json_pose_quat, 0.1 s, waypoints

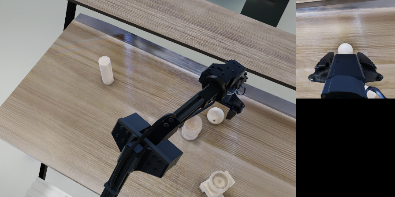R 413 -110 68, -1 0 -100, -7 -100 0, 55. Camera -2 -134 810, 42 22 -88, 46 -89 0
{"arm": {"position": [0.413, -0.110, 0.068], "rotation": [0.001, -0.999, 0.037, 0.003], "gripper": 0.055}}

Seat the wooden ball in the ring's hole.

{"arm": {"position": [0.413, -0.111, 0.046], "rotation": [-0.003, -0.999, 0.037, -0.003], "gripper": 0.056}}
